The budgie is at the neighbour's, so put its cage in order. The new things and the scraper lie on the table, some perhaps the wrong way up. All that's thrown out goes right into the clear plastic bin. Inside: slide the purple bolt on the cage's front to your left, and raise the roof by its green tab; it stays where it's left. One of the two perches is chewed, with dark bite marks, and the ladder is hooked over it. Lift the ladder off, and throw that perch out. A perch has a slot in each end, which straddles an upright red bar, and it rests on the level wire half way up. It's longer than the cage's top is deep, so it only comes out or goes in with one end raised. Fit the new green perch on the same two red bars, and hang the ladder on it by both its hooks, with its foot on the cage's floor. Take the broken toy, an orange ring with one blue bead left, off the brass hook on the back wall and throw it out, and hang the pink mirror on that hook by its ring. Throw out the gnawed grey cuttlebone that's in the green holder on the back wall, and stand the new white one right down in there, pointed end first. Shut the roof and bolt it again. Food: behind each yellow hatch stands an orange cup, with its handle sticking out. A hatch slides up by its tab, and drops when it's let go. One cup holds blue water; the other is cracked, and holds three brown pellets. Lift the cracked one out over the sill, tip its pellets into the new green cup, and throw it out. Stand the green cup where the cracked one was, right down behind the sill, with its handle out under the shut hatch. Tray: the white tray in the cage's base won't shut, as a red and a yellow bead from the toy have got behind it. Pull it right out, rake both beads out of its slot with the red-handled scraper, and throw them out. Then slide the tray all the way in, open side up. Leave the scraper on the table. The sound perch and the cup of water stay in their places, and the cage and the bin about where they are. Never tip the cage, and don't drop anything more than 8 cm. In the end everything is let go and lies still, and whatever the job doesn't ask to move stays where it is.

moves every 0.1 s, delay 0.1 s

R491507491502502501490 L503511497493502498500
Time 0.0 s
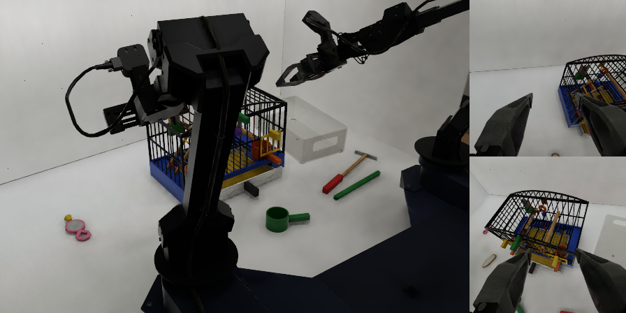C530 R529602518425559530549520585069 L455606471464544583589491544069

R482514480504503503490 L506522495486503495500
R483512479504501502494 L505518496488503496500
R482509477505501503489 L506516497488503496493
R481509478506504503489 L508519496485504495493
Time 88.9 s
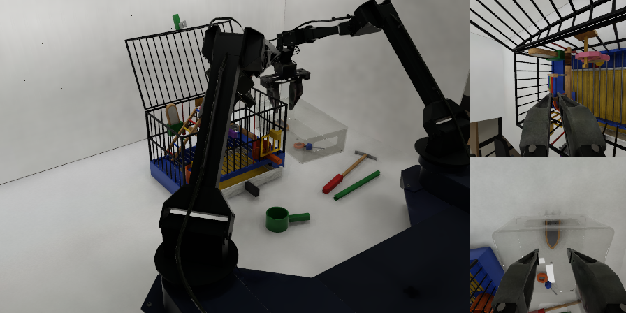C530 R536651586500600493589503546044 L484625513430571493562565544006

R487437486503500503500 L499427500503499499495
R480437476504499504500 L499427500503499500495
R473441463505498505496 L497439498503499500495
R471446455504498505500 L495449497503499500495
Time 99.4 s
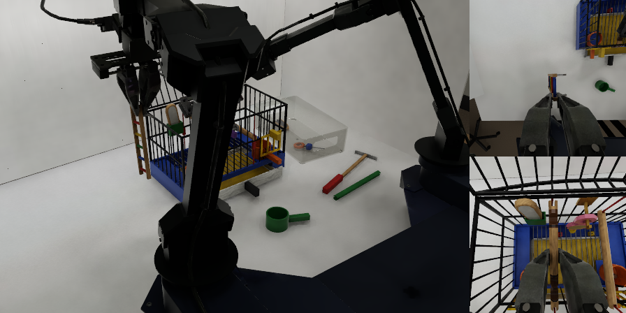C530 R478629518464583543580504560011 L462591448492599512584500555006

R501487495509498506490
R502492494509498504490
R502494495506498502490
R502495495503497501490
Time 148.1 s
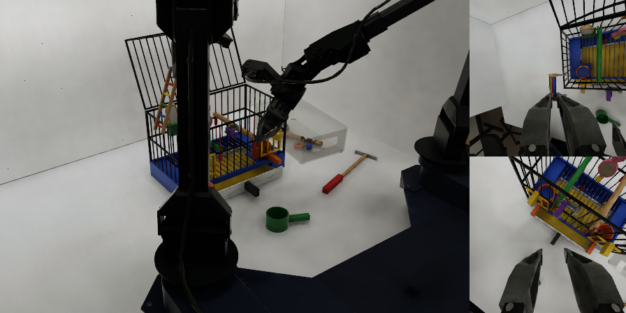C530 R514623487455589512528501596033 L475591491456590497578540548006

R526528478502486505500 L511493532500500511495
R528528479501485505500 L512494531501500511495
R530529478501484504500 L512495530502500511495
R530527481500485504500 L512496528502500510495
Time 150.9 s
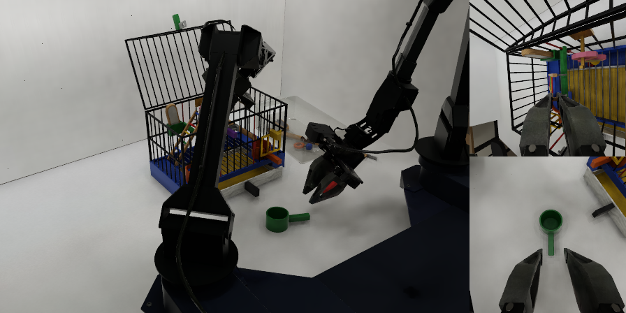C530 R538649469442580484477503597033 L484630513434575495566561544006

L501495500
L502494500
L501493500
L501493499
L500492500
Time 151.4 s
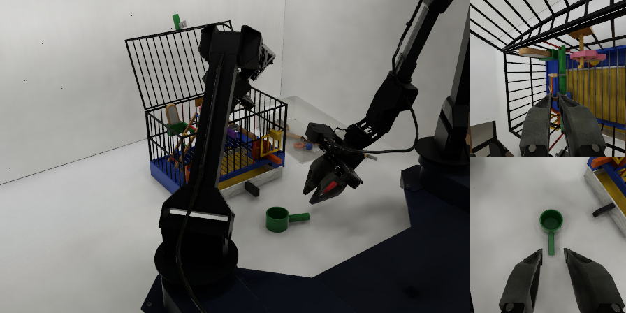C530 R539649469442580484477503597033 L484631513434575495566560545006

L501492500
L501492500
L501492500
L500495500
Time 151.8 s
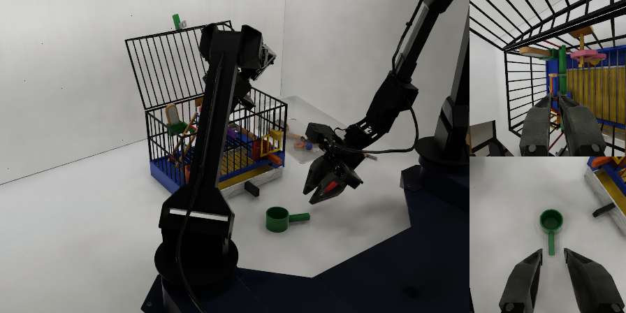C530 R539649469442580484477503597033 L484630513434575496566560546006

L500498500
hold
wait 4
R497512499 L499503500
R496521498 L500507500
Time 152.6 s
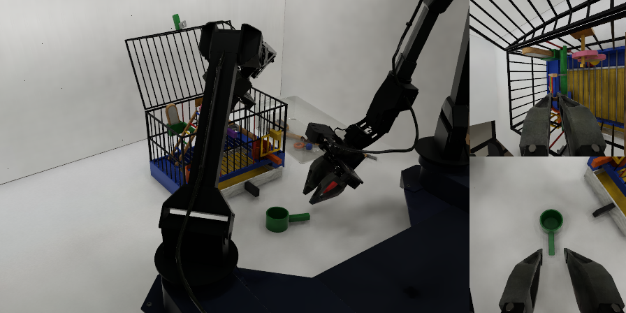C530 R539650469442580484477503597033 L484630513434575496566560546006

R494519498 L500508500
R492515499 L500509500499500501495
R490513499 L499512499
R490511500 L499514499
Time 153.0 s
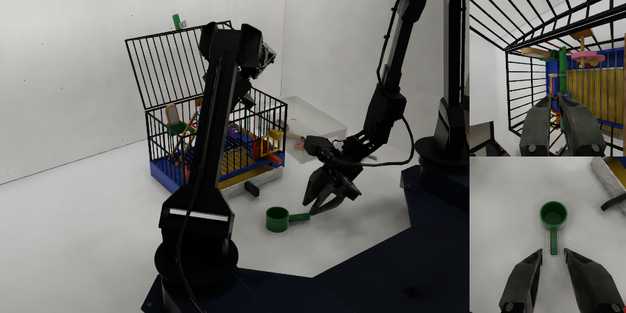C530 R539657468443581484477504597033 L484630514434575497566559547006

R491509500 L499517498
R491507500 L500518498
R492506500 L500517498498500502495
R492506499 L500515498497500502495
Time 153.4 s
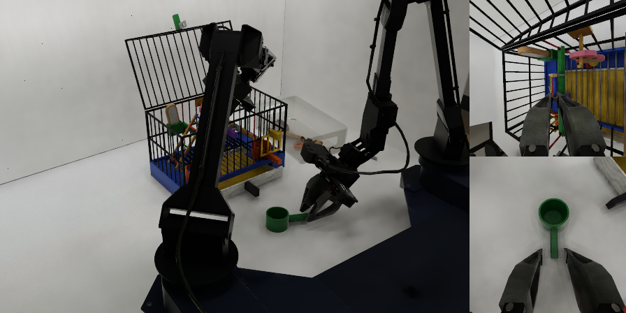C530 R537661468443581484478504597033 L484633514434575497565559547006

R491506499 L501512498
R492506499 L500510499
R493503500 L500509499
R494500500 L500508499
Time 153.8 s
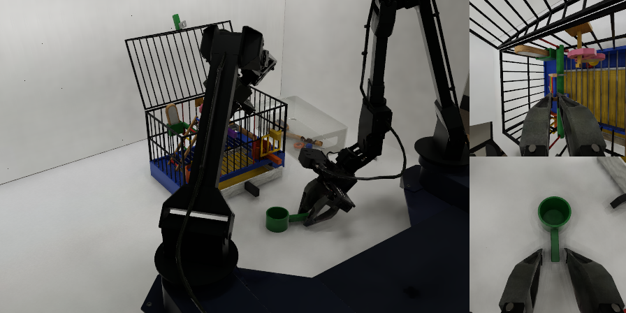C530 R536663467443581484478504597033 L484634513433574497565560547006

R495498500 L500508499
R495498501 L500506500
R495498501501499502467 L500503500
R495498501501499502467
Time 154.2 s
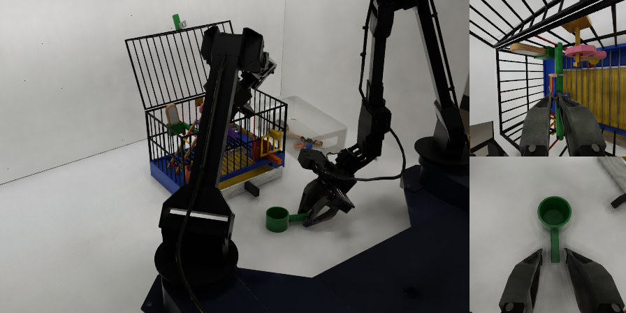C530 R536663467443580484477503597020 L484636513433574495564561546006

R496498501501500502480
R498500501500500500489 L501499502
R499499500500500500489
R500500500500500500489
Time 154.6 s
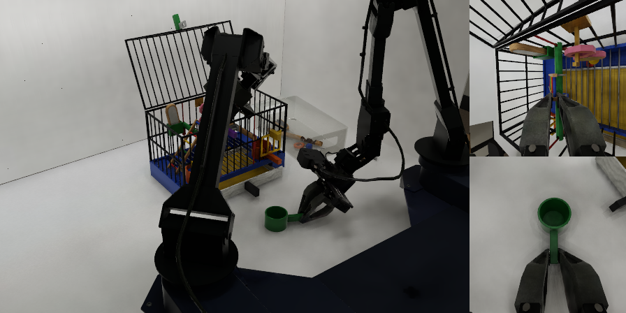C530 R535663468442580484477502597011 L484636513433574496564561546006

hold
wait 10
R502486499 L500500499500500500514
R503473499 L500500500501500500514
R497472498500502501490 L500500500501500500511
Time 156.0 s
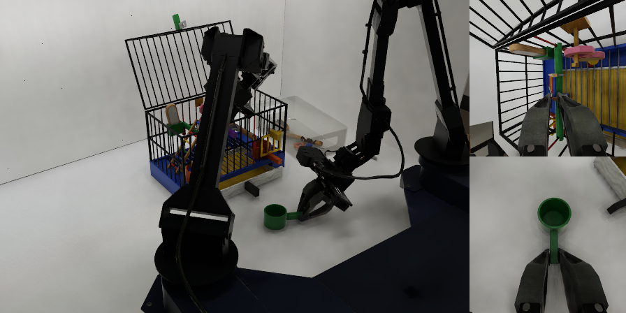C530 R534660468441579485478502597011 L484636513433574496564561546013

R493480496500503501490 L500500499
R492489493500504500490 L498499498
R491493493500505500490 L499499498
R490497492499506500490 L506486501
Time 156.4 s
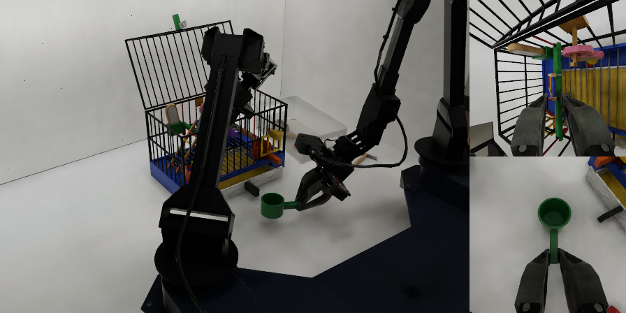C530 R532654467440579487482502598011 L484636513433574496565561546019

R489500491499507499490 L514472503503500499500
R491502492500506499490 L517465505504500499500
R488502491500507499490 L515464505504501498500
R486501490499509499490 L511465504502500498500
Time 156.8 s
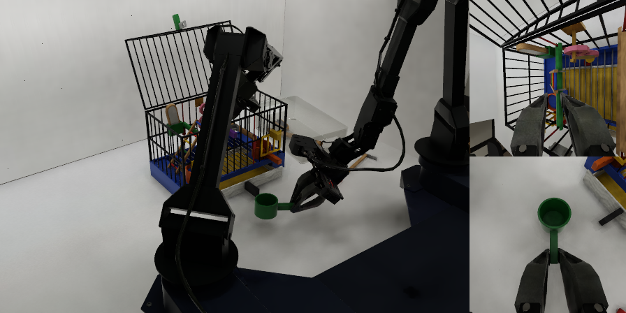C530 R529654465440579492489502599011 L488630513433574497564561547019

R483501488499510499490 L506465504503500499500
R483500488499511499490 L505465503503500499500
R483500487499511499490 L504466506506501499500
R483500487499511499490 L501467509508502499500
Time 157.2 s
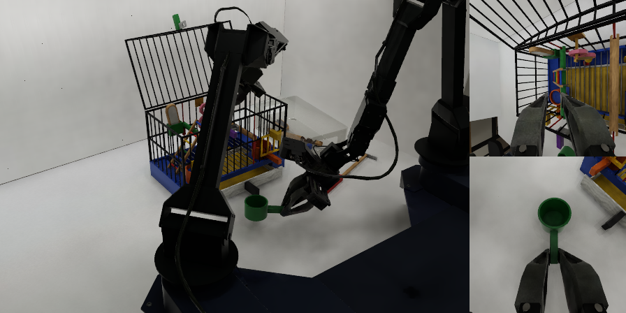C530 R523653461440580499501502600011 L490621514433574498565560547019

R483500487499511500490 L496471511510502500500
R484500487498511500490 L494474511512503501500
R482500487498511500490 L492473515515503501500
R480499487499511501490 L490471518518504500500
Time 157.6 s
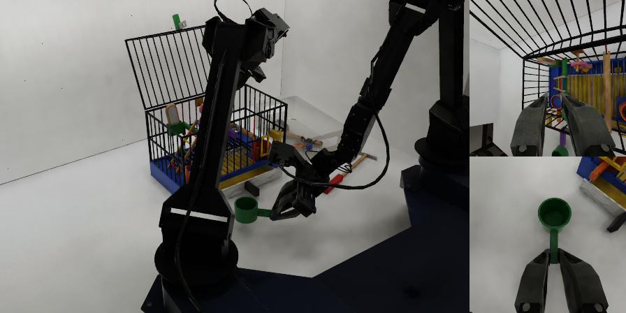C530 R517653457440580508515501599011 L489612518433573510566553553019

R482503488499510501490 L488469520520504500505
R487507488499508500490 L487466522522505500505
R491507492499505500490 L485466522522505501505
R495504495 L485465522522505501500
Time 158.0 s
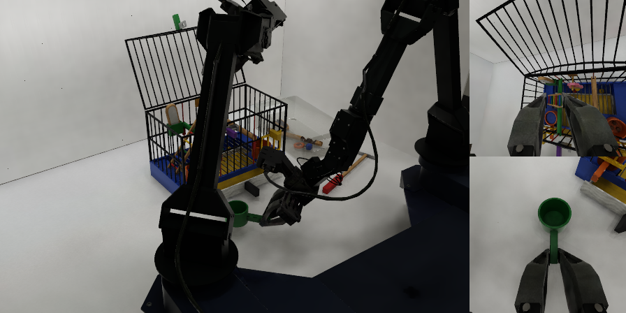C530 R513655454441580514525502597011 L487602526434568532569539561024

R496502497 L485464522522505501500
R497502497 L485465522522505500500
R497502497 L485465521522506500500
R498502497 L484465521522506500500
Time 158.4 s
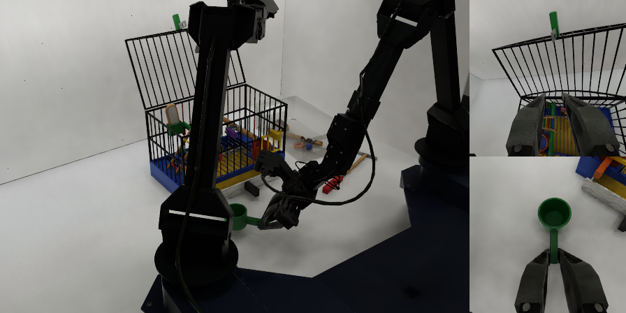C530 R513656454442580514526502597011 L484592533436558551573524564025

R497501497 L484466521521506501500
R498501497 L484468522521507501500
R498501497 L487478514513504501500
R498501498 L486486515511504501500
